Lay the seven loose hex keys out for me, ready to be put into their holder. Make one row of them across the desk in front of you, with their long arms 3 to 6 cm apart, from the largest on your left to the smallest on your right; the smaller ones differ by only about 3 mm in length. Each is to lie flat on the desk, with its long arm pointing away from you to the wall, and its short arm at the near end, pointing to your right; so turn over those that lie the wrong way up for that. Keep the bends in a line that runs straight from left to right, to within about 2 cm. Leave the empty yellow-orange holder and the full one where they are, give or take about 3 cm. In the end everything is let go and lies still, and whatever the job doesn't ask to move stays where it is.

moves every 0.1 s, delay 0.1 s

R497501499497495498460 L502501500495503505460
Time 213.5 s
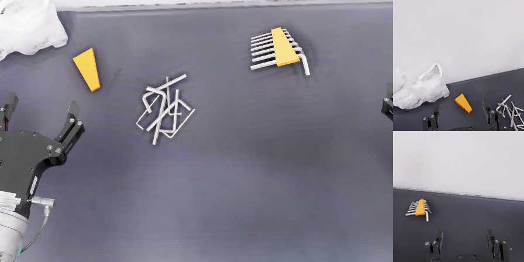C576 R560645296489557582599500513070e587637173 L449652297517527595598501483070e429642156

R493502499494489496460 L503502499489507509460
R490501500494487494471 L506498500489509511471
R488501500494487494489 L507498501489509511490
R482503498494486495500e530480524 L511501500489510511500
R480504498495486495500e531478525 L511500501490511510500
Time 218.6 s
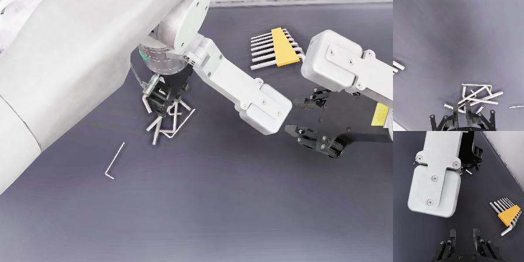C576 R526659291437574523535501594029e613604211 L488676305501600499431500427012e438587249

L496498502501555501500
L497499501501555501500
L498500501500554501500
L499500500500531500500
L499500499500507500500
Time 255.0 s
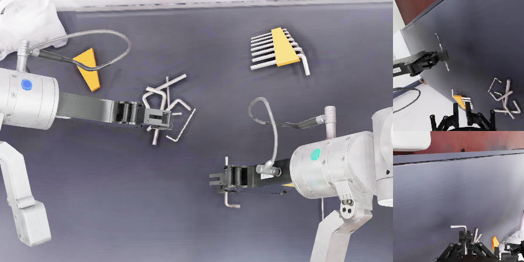C576 R503668269448585501415448503002e602596228 L485658290577564499438575522012e396587229

R496511494501499481498 L495504502503503514500
R495512494500498481498 L495505502503504513500
R496512494500498481498 L496505501503504513500
R496510496501499481498 L495507501503504514500
R496509496501499481498 L496505501502504513500
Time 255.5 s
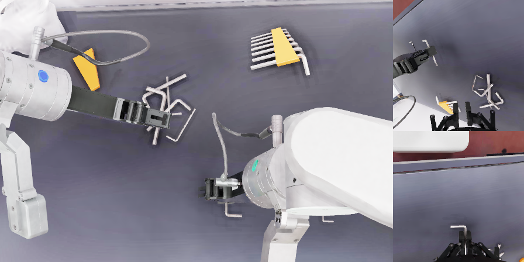C576 R503675267481598500402481503002e588593238 L482661292559581500423556530012e399581233

R496508497501498481498 L495506501502504513500
R496508498500498481498e454481520 L495506501502504513500
R496510499500499489498e468480515 L495507501501504513500e515483512
R498509505502499496498 L495507501501505513500e517482513
R501509502 L493507504502505514500
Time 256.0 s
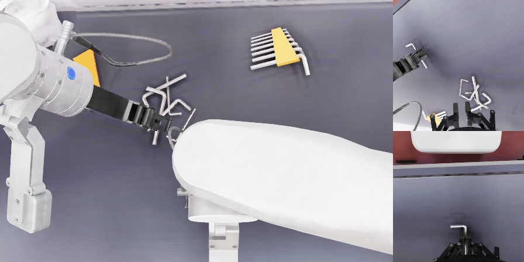C576 R503680266500600500400500502002e574589244 L479665293538592499415536538012e406576238

R500508500e494488504 L494507503502504514500
R499505498500500500514e493483505 L494507502501504514500
R501499503501499499508 L494508501500505514500
R501495501501499499506 L495507502500505514500
R501492499 L496506501501504513500e526484512
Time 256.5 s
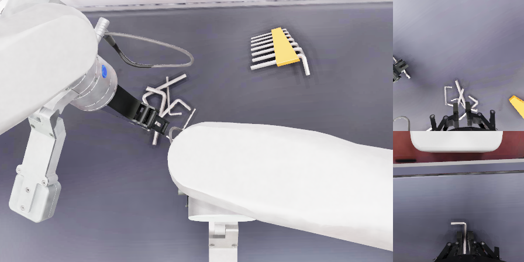C576 R502681266501600500400501502009e573584246 L476669294515599500412513545012e415571243

R500489499e497479504 L497503501501503510500e522483509
R500489501e496476504 L496501501500503508500
R501489504 L498500501500502505500
R500490502 L499501500500501504500
R500492500 L498501500500501504500
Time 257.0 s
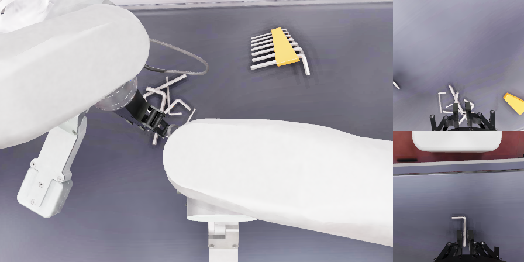C576 R502677266501600500400501502009e572578247 L475669294504600500413504549012e423567246

R500491500e497483502 L499501500500501504500e514490503
R500493500e496481502 L499500500500501503500e513489503
R501495503 L498499502
R500498501 L498500501
hold
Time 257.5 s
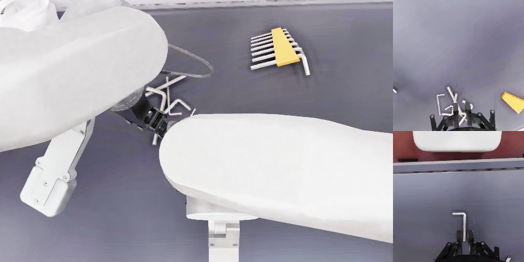C576 R503674266501600500400501502009e572574247 L475670294500600500413500550012e427564247

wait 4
R500499501500500504500 L504500500
R500498502500500509500 L507500500
R502496504499501510500 L513502501
R502496505499501510500 L517504501
R501495506500500510500 L519506500
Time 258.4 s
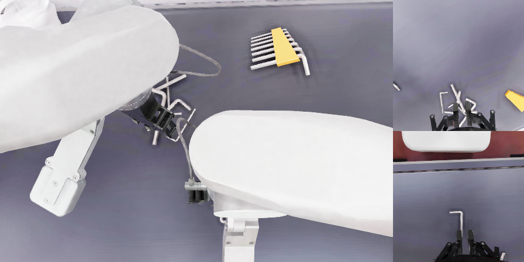C576 R502673267486599500401486501009e579574246 L480670294500600500413500550012e430565248

R502494506500501510500 L518507500
R502496504500501506500 L512505500
R502497505499500506500 L510505500
R499496504499500507500 L510506500
R502496506500501506500 L510505499
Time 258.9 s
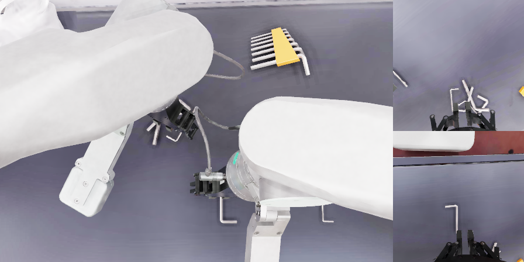C576 R501670269474597500403474501009e586574243 L485673294500600500413500550012e434567249

R501497504500501506500 L508505500
R501498503500500506500 L508504501
R501498502500500506500 L508505500
R501498502499501504500 L506503499
R501499501499501505500 L505504499
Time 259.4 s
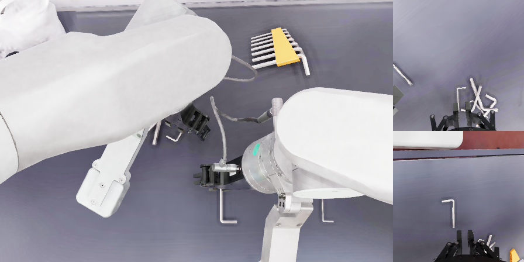C576 R501669271464593500407464501009e591575241 L488675294500600500413500550012e438569249

R500499502500500508500 L506504500
R502500501500500506500 L506504500
R503501500 L504502500
L502501500
hold
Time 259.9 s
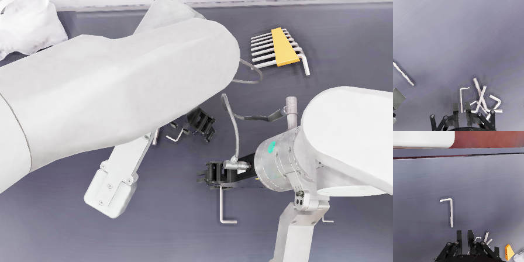C576 R501669271458591500409458501009e594576239 L489676294500600500413500550012e439570250

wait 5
L500508501
L500517501
L500516500
L499511499
L499507500
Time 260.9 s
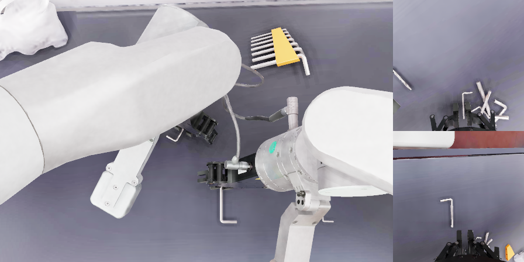C576 R502669271458591500409458501009e594576239 L490681294501600500413500550012e440573250

L498506500
L499505500
L498504500
L499504500
L499505500
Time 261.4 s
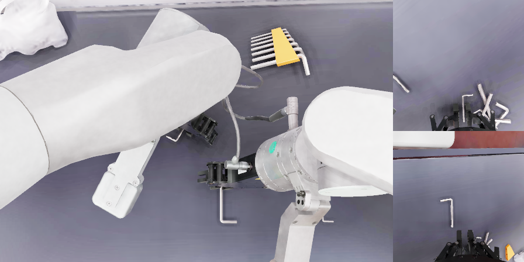C576 R502669271458591500409458501009e594576239 L490682295501600500413500550010e441574250

L498505499499500501496
L498505498
L499504497500500500493
L500504497
L500498496
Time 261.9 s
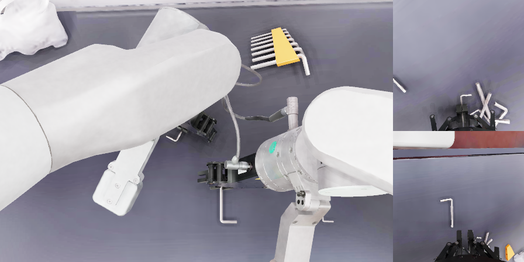C576 R502669271458591500409458501009e594576239 L489683295500600501413500549001e441574250

L500493497
L499482498
L498472502
L499480503
L499491503
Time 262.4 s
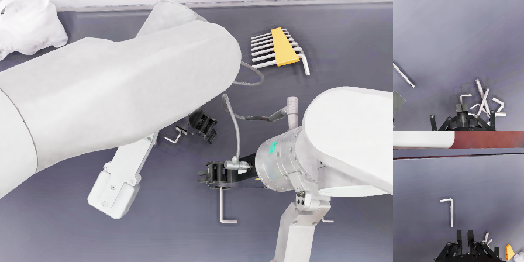C576 R502669271458591500409458501009e595577239 L490676294501600500413501550001e438571250

L498498501
L499498501
L499498501
L499499501
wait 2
R500498501502501506510 L501497499498500494500
R500495501504501513510 L502495497496500486500
R504494501504502515507 L503491495496500483500
R505492502504502515500 L504489492495500483500
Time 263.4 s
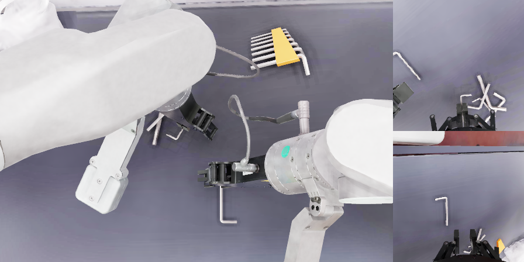C576 R501666272443582506418443499019e601578234 L491673293519598495415519550001e430570248

R506489503504502515500 L507485489495500483500
R507488503504502515500 L507484489496499483500e476496492
R507488503504502515500 L508483488496499483500e478495491
R506489503504501514500 L505484490496500484500
R506490504504501514500 L506484490496500483500
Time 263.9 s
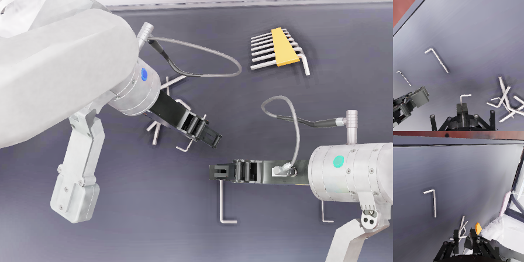C576 R502659273423562514437423493019e611582225 L495664287547587486426548547001e418571244

R506489504504502515500 L508484489496500483500
R508491505503502515500 L507485488496500483500
R507492505503502515500 L507486489496499483500
R507492505504502514500 L507487489496499483500e487506493
R506492504504502514500 L508487488496500483500e490506494
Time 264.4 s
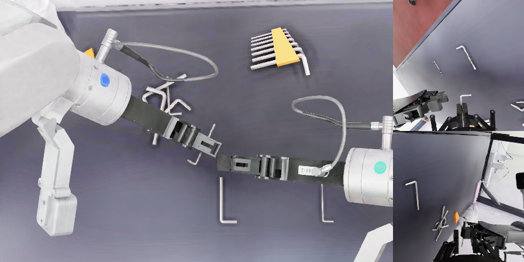C576 R504652275409537519460409487019e615586219 L500655281572567480445572542001e409575240

R506492504504502515500 L506489488496500484500
R506494504504502515500e501517492 L505490489495500484500
R506495504504502514500 L506490490495500483500
R506495504503502514500 L505492493496499483500
R504496503504501515500 L504494493496499484500
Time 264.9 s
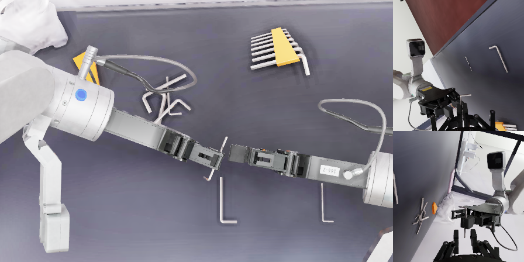C576 R507647277403509524486403479019e614593217 L503649275588541475469588535001e406581238

R503497503504501515500 L503495494496500484500
R501500501504501514500 L503497496496500483500
R500501501504501515500 L502499497496499483500
R499503500502501509500 L501502498497499491500
R498505499 L500504499
